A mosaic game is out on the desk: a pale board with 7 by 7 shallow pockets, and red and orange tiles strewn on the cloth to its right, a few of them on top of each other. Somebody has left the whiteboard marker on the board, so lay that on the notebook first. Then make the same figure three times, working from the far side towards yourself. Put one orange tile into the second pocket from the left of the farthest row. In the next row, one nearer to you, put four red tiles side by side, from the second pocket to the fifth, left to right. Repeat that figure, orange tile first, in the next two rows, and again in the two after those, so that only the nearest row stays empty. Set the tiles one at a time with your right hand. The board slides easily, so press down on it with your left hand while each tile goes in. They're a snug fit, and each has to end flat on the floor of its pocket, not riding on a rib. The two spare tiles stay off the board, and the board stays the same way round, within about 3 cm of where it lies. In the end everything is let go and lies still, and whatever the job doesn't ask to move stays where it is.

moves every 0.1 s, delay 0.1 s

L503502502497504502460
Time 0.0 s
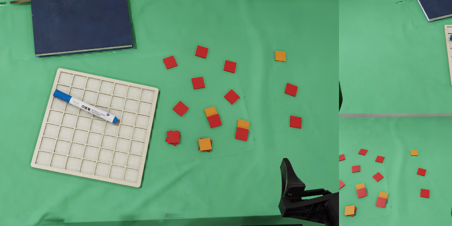C571 R573653283497553585600499504100 L422653272502557582600505494100

L507504505494508503460
L515509511486518507465
L523513516479526510484
L531515521474532514494
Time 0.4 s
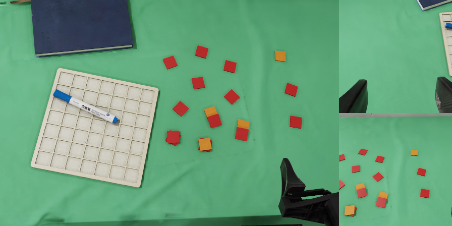C571 R573653283497553585600499504100 L425657275510570571597509478051

L535514525474535516500
L540515530475538516500
L544518534475540516500
L548522539479542515500
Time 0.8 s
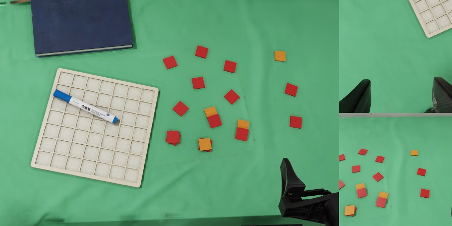C571 R573653283497553585600499504100 L435664283517591536577510437051

L553526542481544513500
L558530545486545509500
L561534547489546506500
L562537548493545503500
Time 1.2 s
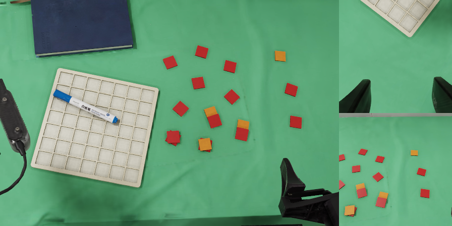C571 R573653283497553585600499504100 L451674297515599505535500406051

L563538547496544500500
L561541545500542497500
L559543544501540495500
L550541537502534495500
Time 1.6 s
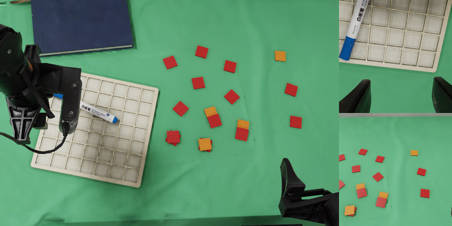C571 R573653283497553585600499504100 L467686311515599494493495400051

L542538530502529495500
L528530518501521496500
L519524511500515497500
L512513505500508498500
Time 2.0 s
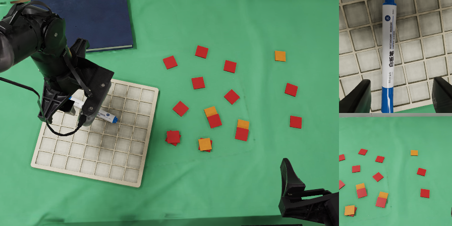C571 R573653283497553585600499504100 L478700321517598490462497408051

L508506502500504499500
L507502501
L506500501
L506501501
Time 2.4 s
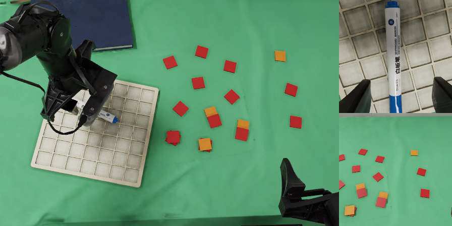C571 R573653283497553585600499504100 L479701321516598490459497409051

L505501500
L504501500
L503500500
hold
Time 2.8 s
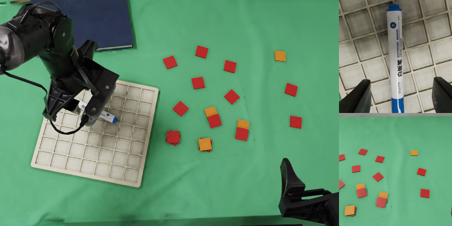C571 R573653283497553585600499504100 L480701321517598490459498409051

hold
hold
hold
L502509499
L504517499500499499500
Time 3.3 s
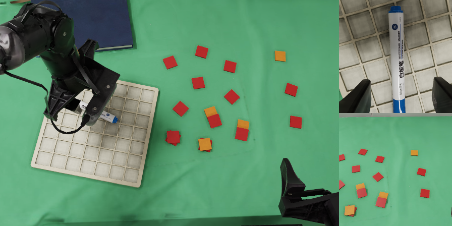C571 R573653283497553585600499504100 L480701321517598490459498409051

L505528499
L504536498
L501533497
L499525496499499501500
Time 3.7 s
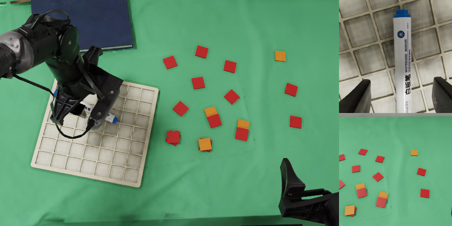C571 R573653283497553585600499504100 L482711322518598490459498409051

L499513497499499500460
L498506497499499500460
L498503497500500500474
L497503497500500501493
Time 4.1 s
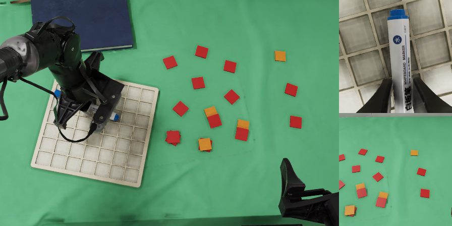C571 R573653283497553585600499504100 L483714322519598490460498408016

L496503497499500501495
L496503497499500501495
L496503497
L497503497499500501506
L497503497
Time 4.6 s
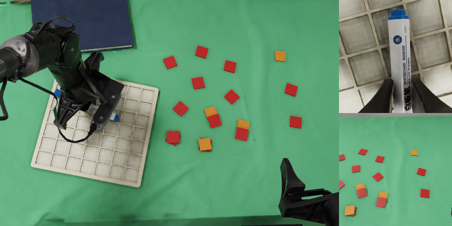C571 R573653283497553585600499504100 L483714322519598490460499408015

L497503498
L497502498
L498502498
L498502498
L497502498
L498502498
L498496498
L498490498
L497479507499496501500
L497468517499492501500
L497462546501478500500
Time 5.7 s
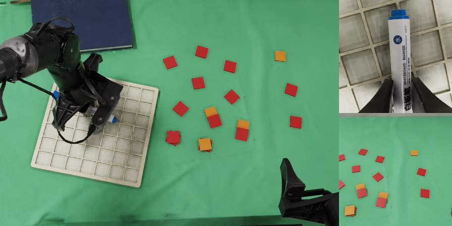C571 R573653283497553585600499504100 L482713321517598488461496408015

L497460571503466499500
L495471585503456499500
L493484587501451499500
L493496578500456500500
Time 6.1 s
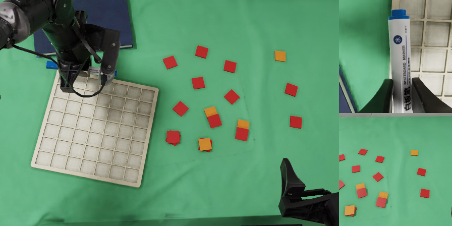C571 R573653283497553585600499504100 L480705342520598497496498400015

L493502571500463500500
L495506551501476500500
L497508534501486499500
L500504519502494499500
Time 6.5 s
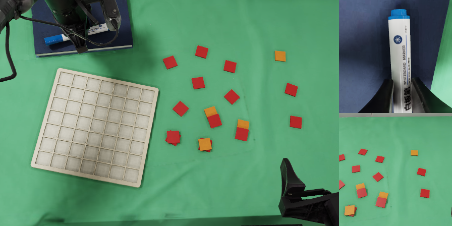C571 R573653283497553585600499504100 L476710362518598503534497406015

L501500511502497499500
L501500508502498499500
L501501508502498499500
L501501508502498499500
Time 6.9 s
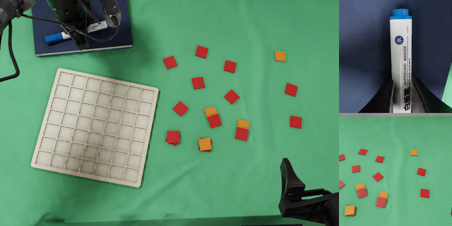C571 R573653283497553585600499504100 L476711364518598503535497406015

L501501508502498499500
L501501508502498499500
L501501508502498499500
L502501508
L502501508
L501501507
L501501507
L501501507
L501498507
L501495506
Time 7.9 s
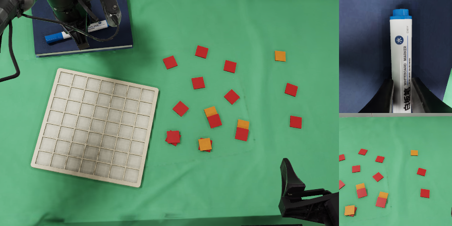C571 R573653283497553585600499504100 L476711364518598503535497407015

L501495506502498499526
L501496505501499499526
L501494505502499499515
L501492506
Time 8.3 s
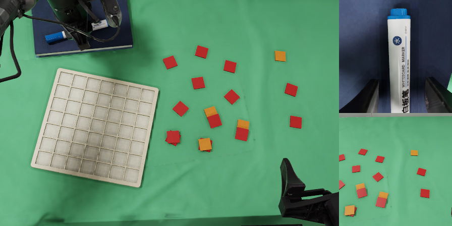C571 R573653283497553585600499504100 L477712364518598503536496407039

L501493506
L501493506
L501493506
L501486505502499499510
L501479503501499500510
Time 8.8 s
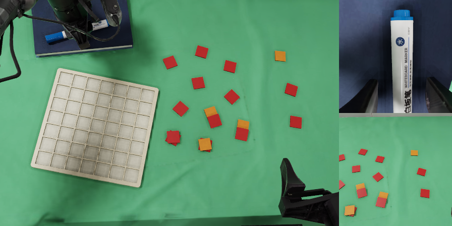C571 R573653283497553585600499504100 L477711365518598504537497407044

R502503505495501500460 L497472497509501505506
R503507511490502500460 L493465490516502509500
R507515527477504501465 L486466475525507512500
R507510523482503501485 L491473475523509509500
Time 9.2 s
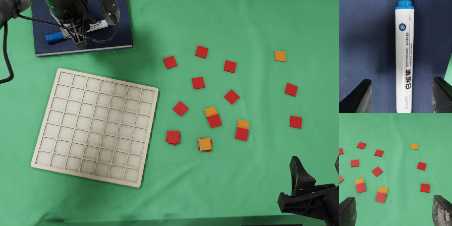C571 R573656285498561579600499503060 L474704363511598513536508407049

R509512532478504501495 L485475464528514510500
R507507523485504501500 L489482473521510506500
R512516539479504501500 L485486461522517500500
R510511530486503500500 L491490472516514497500
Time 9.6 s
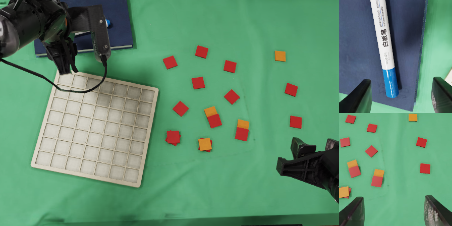C571 R575662294501581559600500498051 L468698351504592539520538410049

R513519544481502501500 L486492456519521494500
R514526555481502502500 L485498444517522487500
R511520545486501501500 L490499455512517488500
R506510526495500501500 L498497477506509492500
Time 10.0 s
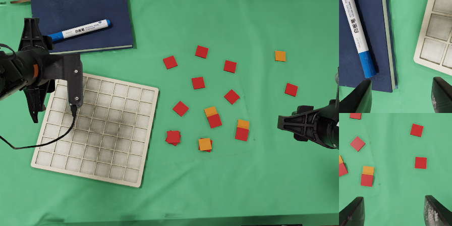C571 R579669307501592540600501495051 L463698337519584551505551414049

R502500510 L503493496503503496500
R501498505 L503494499502501498500
R501498504 L501496498
R501498504 L500497498
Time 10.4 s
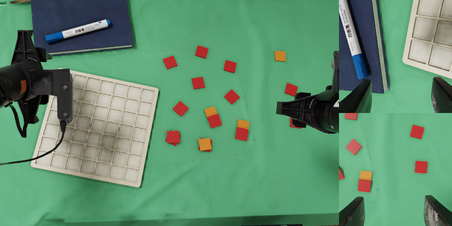C571 R579671311501593537600501495051 L463697334526581553504553416049

R501498503 L500498499
R500499502
hold
hold
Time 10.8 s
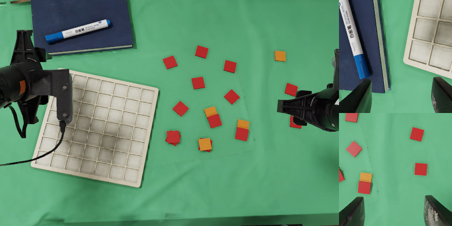C571 R579671311501593537600501495051 L463696334526581553504554416049

hold
R501503506498500500500 L498502485501505495500
R503507512497501500500 L497505471502510491500
R507516526494501500500 L495512451494514479500
R510523538492502500500 L495518439485516470500
R514531550492502500500 L498522438472513465500
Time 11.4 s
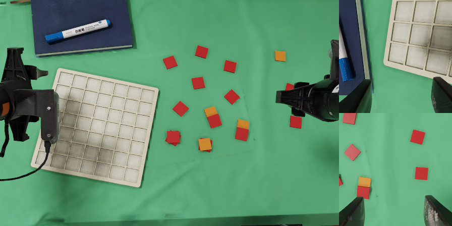C571 R580674317500595533600501495051 L461699324542576549504553415049

R516535556493502500500 L502524442464510464500
R518539559496502499500 L502524459464506470500
R518540560497502498500 L502523471467505474500
R518541557 L501516487477503482500
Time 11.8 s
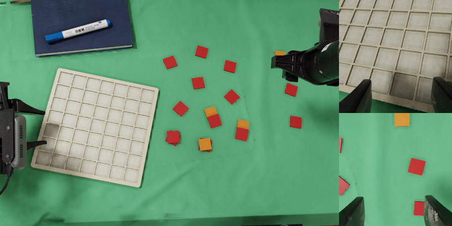C571 R584687336500597525600502493051 L462706307574565519510518402049

R517541553 L501512495484503487500
R514538541 L501507498491502493500
R511535531 L501504500496501496500
R507527516499500498500 L500502501
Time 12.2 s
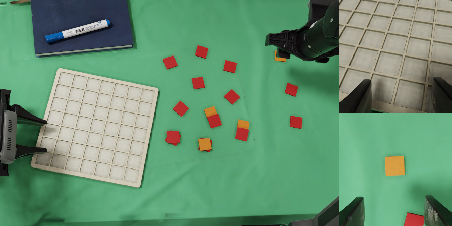C571 R588703354501597523600501492051 L462709304583556506508499400049

R505520507 L500502501
R503509502 L500502501
R502502501 L500503501
R502499500 L500502501
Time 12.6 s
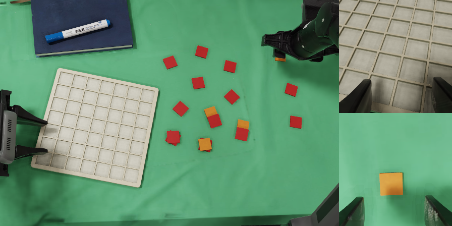C571 R589708356502597522600500493051 L462710304583555506508499400049

R502498500
R502498499
R501499499
hold
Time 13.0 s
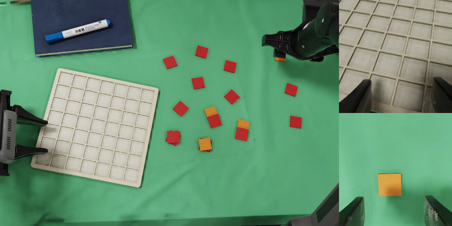C571 R589708356502597522600499493051 L462710304583555506508498400049

hold
hold
hold
L499506501
L497514503499500501500
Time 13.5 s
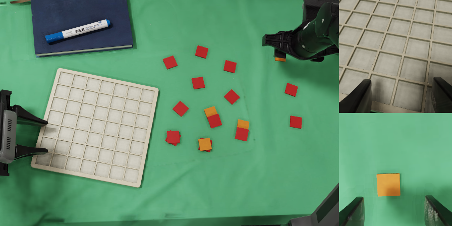C571 R589708356503597522600499492051 L462710304584555506508498400049

L497515503
L497514502
L495513502
L493514502
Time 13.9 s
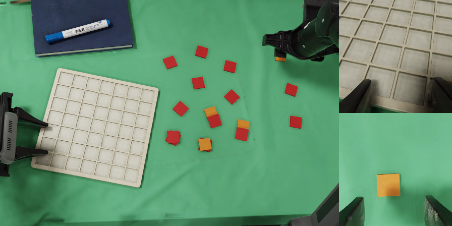C571 R589708356503597523600499492051 L462714304584554504507498400049

L490519502
L488524502499498503500
L486528502499498505500
L485530502498498508500
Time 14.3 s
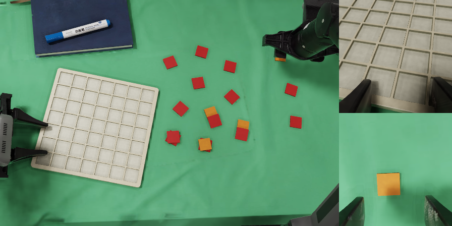C571 R589708356503597522600499492051 L462714304588546506506501400049

L483534502497498510500
L481538502497498512500
L480540503497498513500
L479542503497498515500
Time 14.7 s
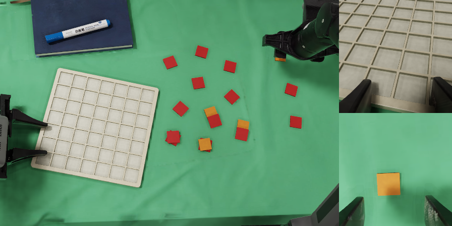C571 R589708356503597522600499492051 L462714304591540506506500400049

L479542502497498517500
L479542502497498519500
L479542502497498519500
L479543502497498519500
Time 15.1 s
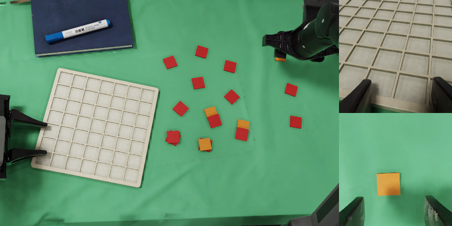C571 R589708356503597522600499492051 L462714304592538506507500400049

L479543503497498519500
L479544502498499520500
L478544502498499520500
L478544503498499520500
L478545503498498520500
L478545503498498520500
